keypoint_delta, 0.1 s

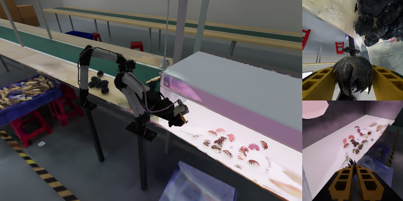R 184 631 651, 86 51 6, 5 4 -100, 5. L -171 671 1061, 31 69 -66, 94 -11 33, 63. Camera 825, 0 60 80, 100 0 0

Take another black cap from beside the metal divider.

R487436510511485454506476463 L472486518505511531527539556
